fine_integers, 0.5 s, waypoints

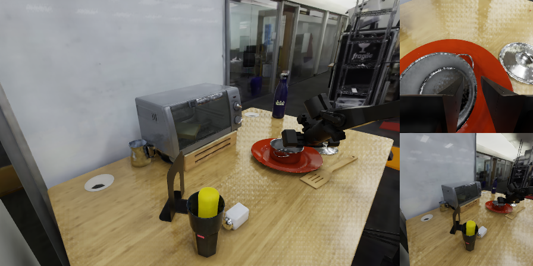R 517 -232 59, 57 -45 -69, -64 -77 -3, 26. Camera 246 482 423, 71 -57 -42, -64 -77 -3
51665,-23174,5902,25178,-9268,10905,2612

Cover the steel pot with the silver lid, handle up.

50698,-22357,8855,25190,-9254,10898,2640
